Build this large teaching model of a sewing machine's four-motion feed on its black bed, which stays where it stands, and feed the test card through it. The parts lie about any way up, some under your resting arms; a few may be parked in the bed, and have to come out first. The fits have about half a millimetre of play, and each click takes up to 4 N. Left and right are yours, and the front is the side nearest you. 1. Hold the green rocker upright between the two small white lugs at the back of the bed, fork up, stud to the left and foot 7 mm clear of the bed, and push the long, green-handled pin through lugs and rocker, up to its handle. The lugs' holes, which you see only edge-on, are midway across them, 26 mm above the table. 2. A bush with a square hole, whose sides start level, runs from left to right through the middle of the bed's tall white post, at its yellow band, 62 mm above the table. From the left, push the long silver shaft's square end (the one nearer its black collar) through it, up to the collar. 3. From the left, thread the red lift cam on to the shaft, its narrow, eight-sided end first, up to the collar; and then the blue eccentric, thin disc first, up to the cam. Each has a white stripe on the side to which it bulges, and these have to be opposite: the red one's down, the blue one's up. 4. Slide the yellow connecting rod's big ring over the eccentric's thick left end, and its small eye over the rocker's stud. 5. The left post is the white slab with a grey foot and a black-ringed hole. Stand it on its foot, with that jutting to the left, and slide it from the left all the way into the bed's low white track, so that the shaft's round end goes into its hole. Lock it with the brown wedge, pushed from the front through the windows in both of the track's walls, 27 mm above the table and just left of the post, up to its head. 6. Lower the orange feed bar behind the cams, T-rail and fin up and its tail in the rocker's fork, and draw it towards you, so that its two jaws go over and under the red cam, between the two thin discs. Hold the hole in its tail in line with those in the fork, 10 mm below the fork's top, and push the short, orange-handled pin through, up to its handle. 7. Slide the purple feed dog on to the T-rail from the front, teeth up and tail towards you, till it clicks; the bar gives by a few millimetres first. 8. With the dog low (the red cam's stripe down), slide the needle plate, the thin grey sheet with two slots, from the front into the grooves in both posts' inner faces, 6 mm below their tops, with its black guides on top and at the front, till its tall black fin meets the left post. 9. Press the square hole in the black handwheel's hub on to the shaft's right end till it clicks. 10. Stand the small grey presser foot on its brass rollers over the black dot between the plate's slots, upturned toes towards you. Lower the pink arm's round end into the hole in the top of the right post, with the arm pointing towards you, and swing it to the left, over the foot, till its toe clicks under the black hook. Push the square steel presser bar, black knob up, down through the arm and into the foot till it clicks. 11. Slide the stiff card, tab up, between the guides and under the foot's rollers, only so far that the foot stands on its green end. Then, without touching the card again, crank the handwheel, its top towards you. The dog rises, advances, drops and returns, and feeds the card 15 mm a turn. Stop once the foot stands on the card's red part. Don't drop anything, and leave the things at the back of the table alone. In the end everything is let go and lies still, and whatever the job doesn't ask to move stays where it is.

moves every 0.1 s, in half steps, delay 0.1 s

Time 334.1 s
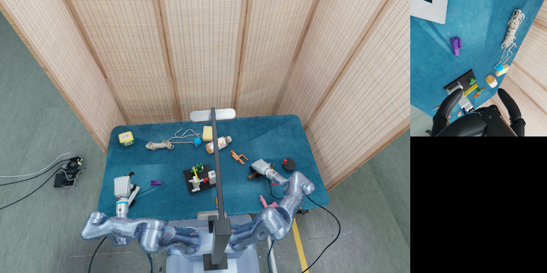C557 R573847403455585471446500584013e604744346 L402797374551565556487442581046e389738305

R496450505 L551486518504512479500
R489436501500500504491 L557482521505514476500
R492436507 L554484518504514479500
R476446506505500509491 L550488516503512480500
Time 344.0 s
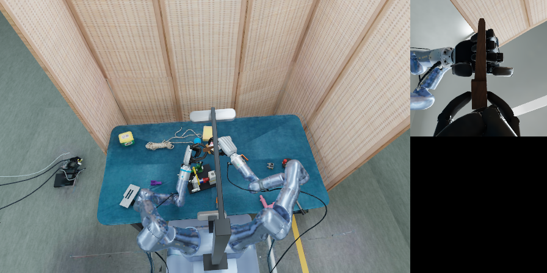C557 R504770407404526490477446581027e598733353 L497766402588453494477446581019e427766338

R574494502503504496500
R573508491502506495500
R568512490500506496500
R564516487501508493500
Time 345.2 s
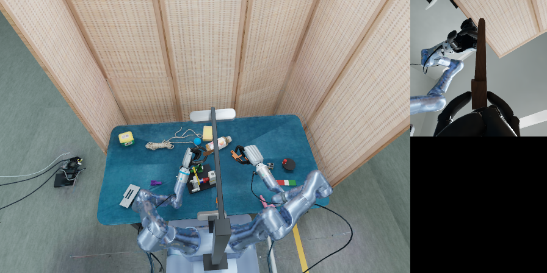C557 R540779400408539506483447583027e614728337 L497771398593465491485440578019e425765338

R553524480502508495500 L495524482509502520490
R566532479500510491500 L493530479510502522490
R542518486499508494500 L493518488508502514490
R545516486502508495500 L495518487509502516490
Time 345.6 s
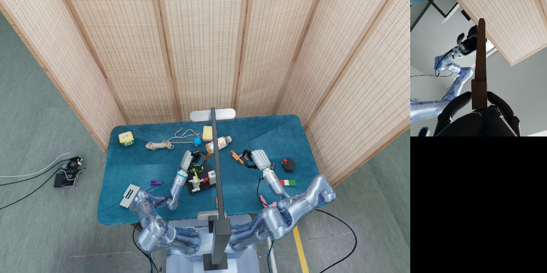C557 R550784396411544511485448584027e617729332 L497776394597478488494434575019e423765337

R554522482501508493500 L495524482509500520490
R566532479500510491500 L495528478510500522490
R542518486502506495500 L494518485506502515490
R544520485502508495500 L495518487507502517490
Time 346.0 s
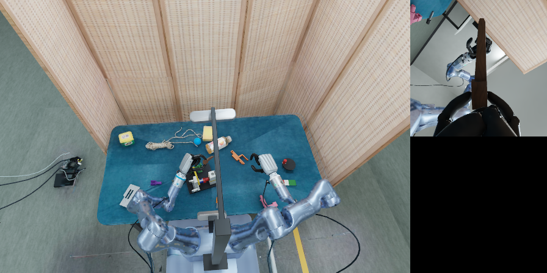C557 R560788393413547516487448585027e619729328 L496780391599490487503430571019e421764336

R551524481501510493500 L495524482509502520490
R565532477500512491500 L495528478510502522490
R541518484502506495500 L495518487506500515490
R541520484502506495500 L495518487506502515490
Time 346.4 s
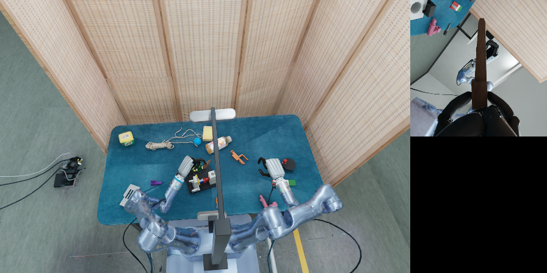C557 R570793390417552522490448585027e621731324 L496786387599505486513427567019e419763336

R551524481501508493500 L497526481509502520490
R564530476500512491500 L495530478511502524490
R540518485502506495500 L494518485506502515490
R540520485502506495500 L495518487505502513490
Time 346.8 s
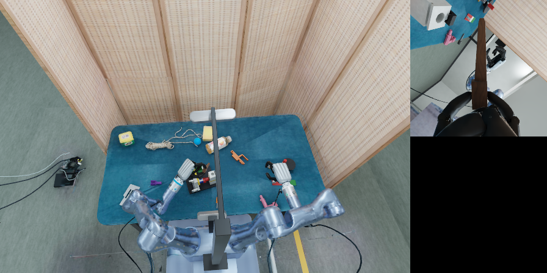C557 R582798386422556527492448585027e622734319 L495791383597520485525426563019e418761336

R551524481501508493500 L495524482509500520490
R564530476501512493500 L496530477510502522490
R541520484500508496500 L497520486505502513490
R514508492 L494528481507502521490
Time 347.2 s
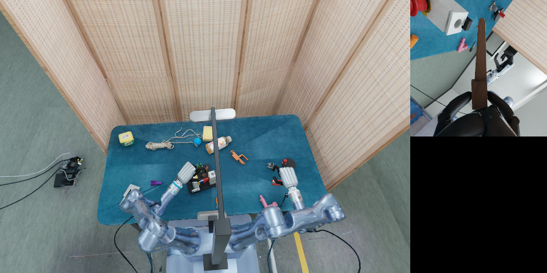C557 R591802383426559531495448585027e623736316 L495795380594531486534426559019e416760336

L493540472513502532490
L494548464513504536490
L494548464513504536490
L491548464513504536490
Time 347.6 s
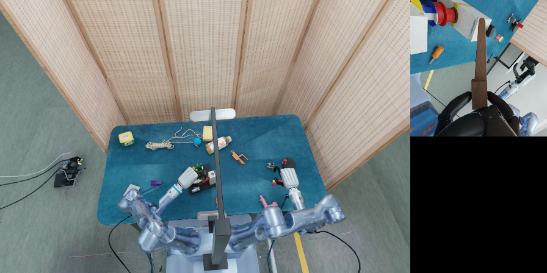C557 R592802382426560532495448586027e623736315 L494805373582556489553432550019e414758336

L493548463513504536490
L494548464513502536490
L494548464512502534490
L493550463512504534490
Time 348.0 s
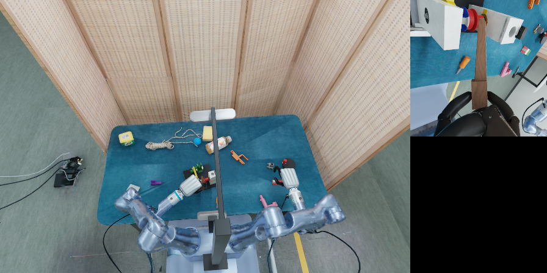C557 R592802382426560532495448586027e623736315 L493814367567574495568441543019e412756336

L493550463512504534490
L496550463512504534490
L496550463510502535490
L495552462510502535490
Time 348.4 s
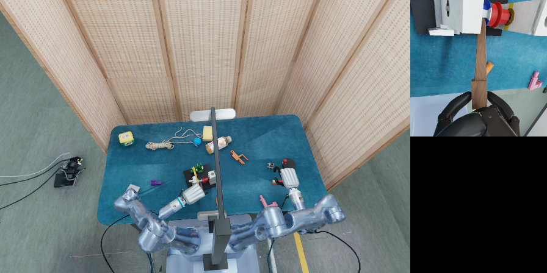C557 R592802382426560532495448586027e623736315 L492824360546589503583456535019e412756335

L495552462510502535490
L495552462510502535490
L496548463509502532490
L500530475503500519490
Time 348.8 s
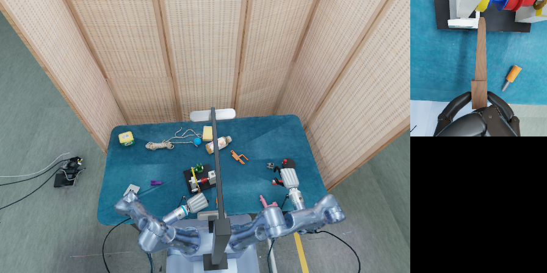C557 R592802382426560532495448586027e623736315 L490835352518597513593479530019e412760332

L498524480504500516490
L497526483508500518490
L500526479504500516490
L499520482502500512490
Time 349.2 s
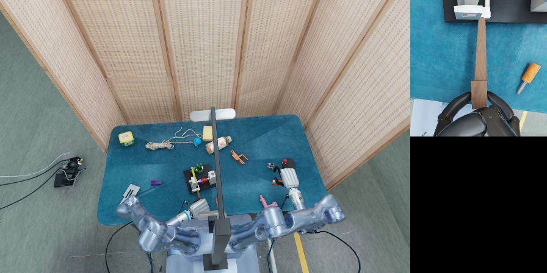C557 R592802382426560532495448586027e623736315 L490839349508598517595488529019e413763330

L498516488500500509490
L495514496502500508490
L495514503502500508490
L494514506502500508490
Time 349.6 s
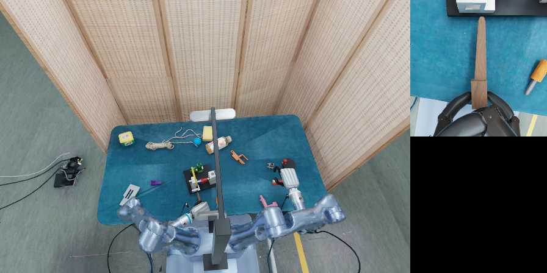C557 R592802382426560532495448586027e623736315 L490842347501598519596493528019e414766329

L495512507503500510490
L495512507503500510490
L497508504
hold
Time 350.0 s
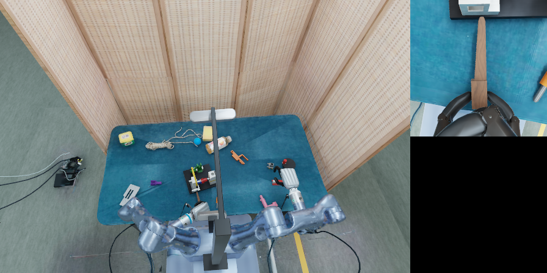C557 R592802382426560532495448586027e623736315 L489844348495598521596499528019e415766329

hold
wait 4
L503506498
L505512497499500498490
L504514495496500497490
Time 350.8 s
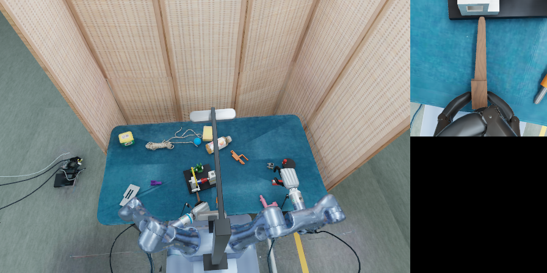C557 R592802382426560532495448586027e623736315 L489845348495598521596499528019e415767329

L503514496
L504514495
L503512496
L501510497
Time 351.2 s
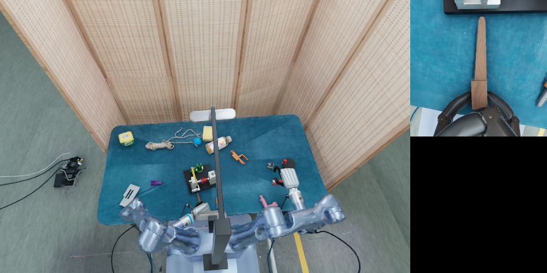C557 R592802382426560532495448586027e623736315 L489848348496598520596499528019e416768328

L501504497
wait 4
L499502498
L499504498
L499504498
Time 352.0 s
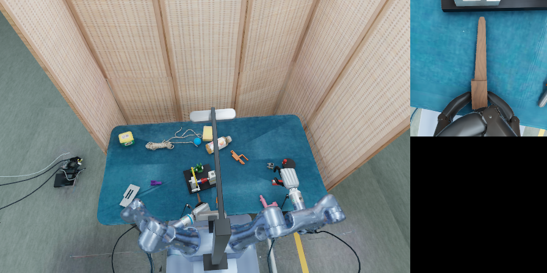C557 R592802382426560532495448586027e623736315 L490849347496598520596498528019e417769328

hold
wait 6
L499502498499500498525
L499502498499500498525
L499502498498500501515
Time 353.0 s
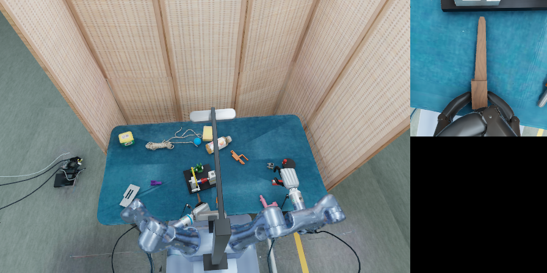C557 R592802382426560532495448586027e623736315 L490849347497598520596497528031e417769327

L496504500499500503505
L496506500
L496506500
L496506500
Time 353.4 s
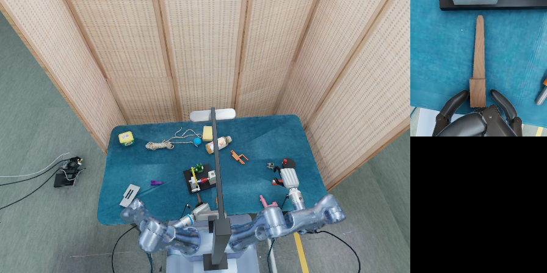C557 R592802382426560532495448586027e623736315 L490849347497598520596497528032e416769328

L494506501
L494506501
L494506501
L494506501
L494506501
L494506501
L494506501
L494506501
L495478496498500501540
L497450490498500501540
L500426512499494498526
L501418538498488497510
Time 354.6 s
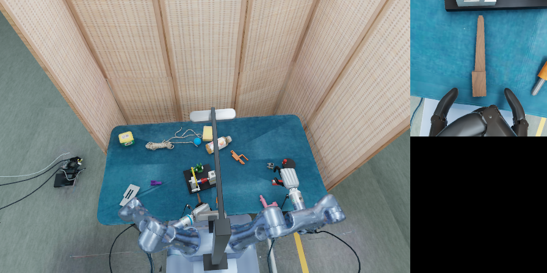C557 R592802382426560532495448586027e623736315 L490842346497598519596498528068e415765329

L499420572494484494506
L498428591493480492500
L497432602494478494500
L502434598493480492500
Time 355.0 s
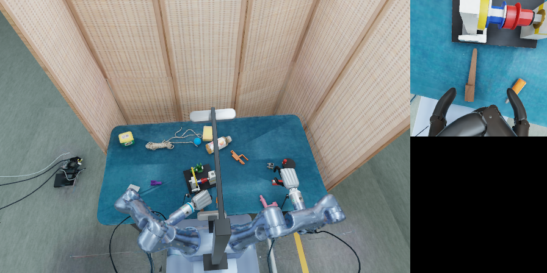C557 R592802382426560532495448586027e623736315 L491827360499599514592495539073e412754336

L502432598493480492500
L499432597494480494500
L502430598494480494500
L502430598493480492500
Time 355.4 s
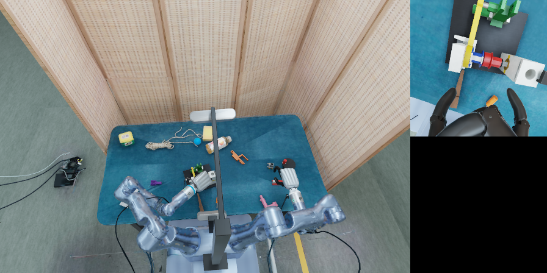C557 R592802382426560532495448586027e623736315 L491815379502600509585493553073e414740344

L501432584492474490500e518436520
L500438573492470490500
L505448550489468488500
L503452539489466488500
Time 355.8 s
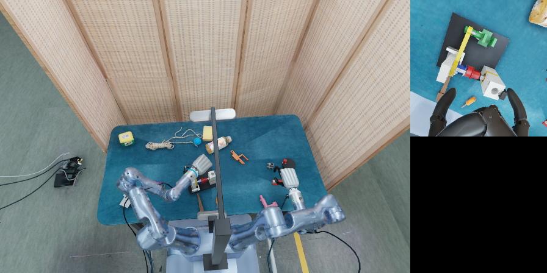C557 R592802382426560532495448586027e623736315 L491801395509600502571492570073e419728349

L504458528488466486500
L504460523488466486500
L501466513489464488500
L500468504489464488500
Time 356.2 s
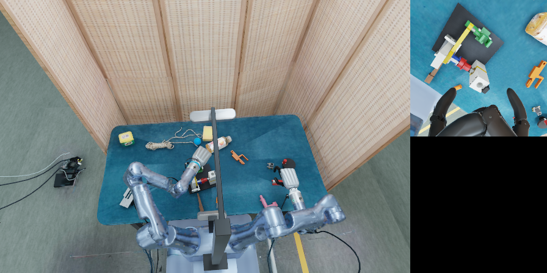C557 R592802382426560532495448586028e623736315 L492795399518598496553494584073e425723352

L501476490488466486500
L502480483488466486500
L500486475489466488500
L499486473489466488500
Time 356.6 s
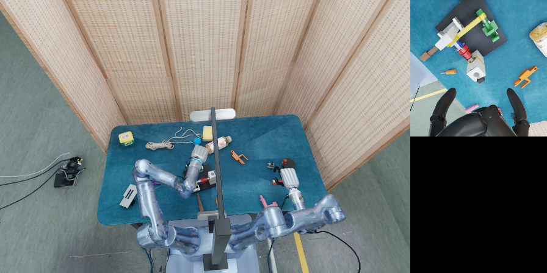C557 R592802382426560532495448586028e623736315 L492790397530595493527498596073e433722355

L496490468487466489500
L493492467487466489500
L490498462487466489500
L487502459487466489500
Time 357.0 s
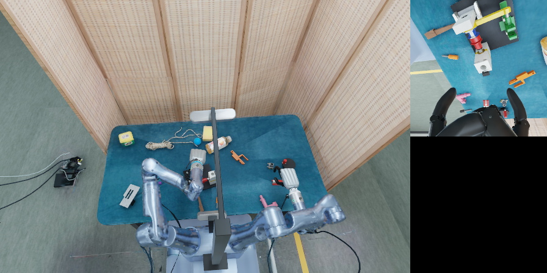C557 R592802382426560532495448586028e623736315 L491789390540591493503507600073e440724357

L485508456487466489500
L483510457489466488500
L479514459487466489500e517494502
L479516462487466489500e512486500
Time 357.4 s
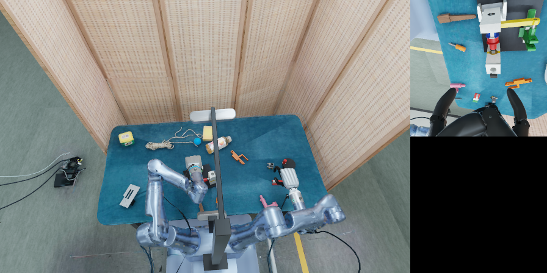C557 R592802382426560532495448586028e623736315 L488791382549587495482515597073e444727357

L473518467488468491500
L468522467487468489500
L468530467484466488500e483504498
L468534472487466489500e483496498
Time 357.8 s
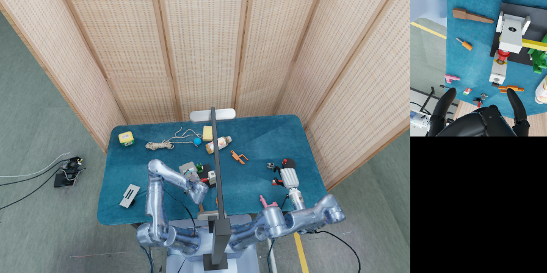C557 R592802382426560532495448586028e623736315 L483796375558582500461527588073e444728357

L470544480487468489500
L472552483487468489500
L482564492487470489500e482520496
L489570501488474491500e486518496
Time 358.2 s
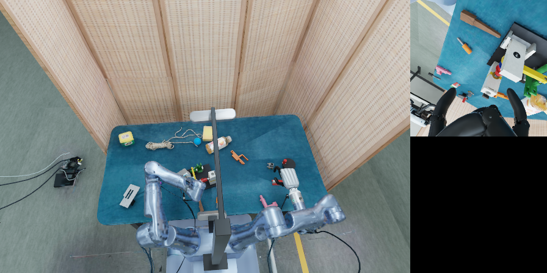C557 R592802382426560532495448586028e623736315 L478805372564577507445538574073e440731357

L492562507491478491500
L493564508493478492500
L494568510492478493500
L495570507491478491500
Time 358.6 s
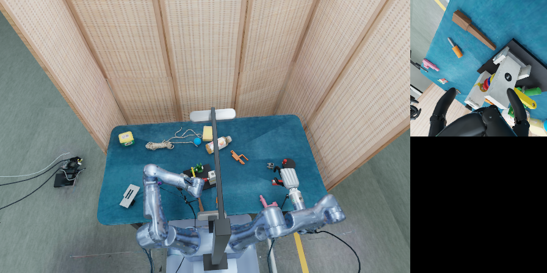C557 R592802382426560532495448586028e623736315 L476821373566573514435548559073e437738355

L500562509493480492500
L505552509494484494500
L508542510495488496500
L506534506495490496500
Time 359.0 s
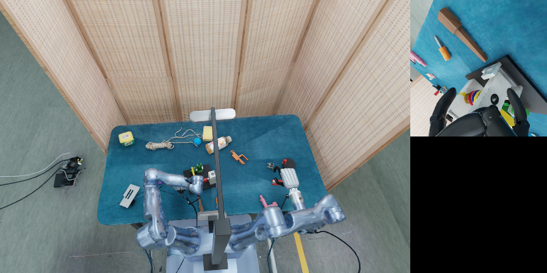C557 R592802382426560532495448586028e623736315 L476832375568571519431553549073e437744354

L505522504498494497500
L507512505
L513506507
L516504505
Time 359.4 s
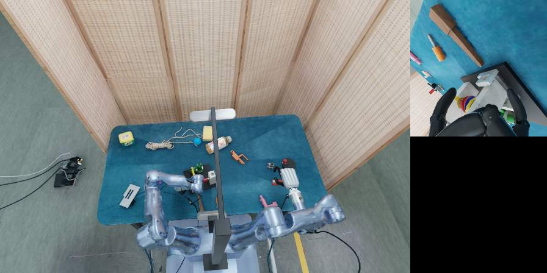C557 R592802382426560532495448586028e623736315 L477835375568570520430555546074e438747353

L516504505
L515504506
L516504507
L513504507
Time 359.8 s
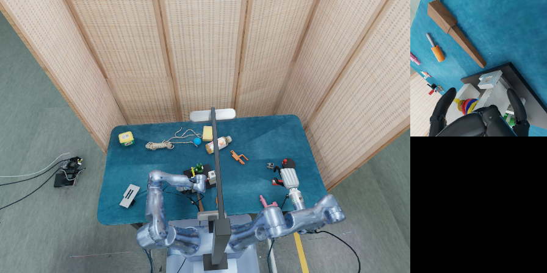C557 R592802382426560532495448586028e623736315 L480837376568571520430555546074e441748353

L509500504
L504498503
hold
hold
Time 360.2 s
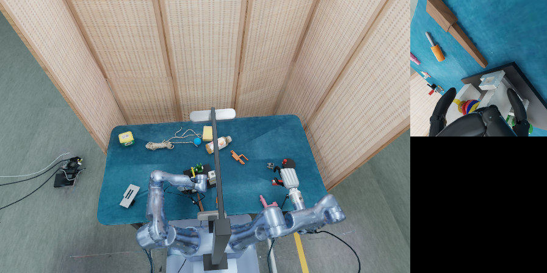C557 R592802382426560532495448586028e623736315 L481837376568570520430555546074e442748353

hold
L504498503
L507500505
L509500504
L510500501
L512500500
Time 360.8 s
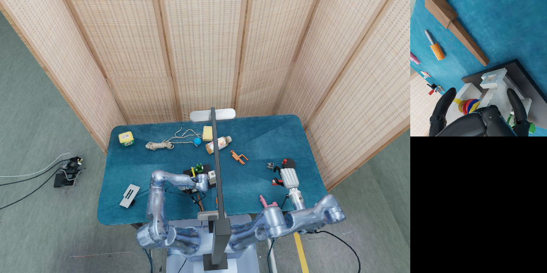C557 R592802382426560532495448586028e623736315 L482837377568570520430554547074e444748354

L512500500
L512500500
L510500501
L507500501
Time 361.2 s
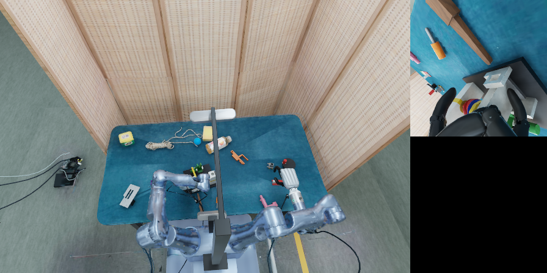C557 R592802382426560532495448586028e623736315 L484837378568570520430554547074e445748354

L504500500
hold
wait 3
L504500500
L506500499
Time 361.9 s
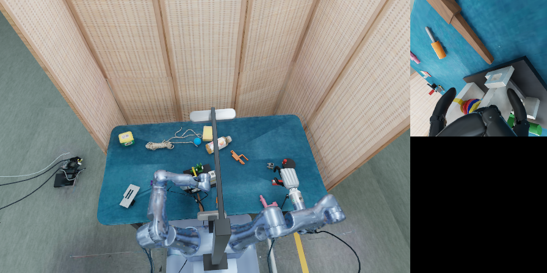C557 R592802382426560532495448586028e623736315 L485837378568570520430554546074e446748354

L507500501
L507500501
L500500500
hold
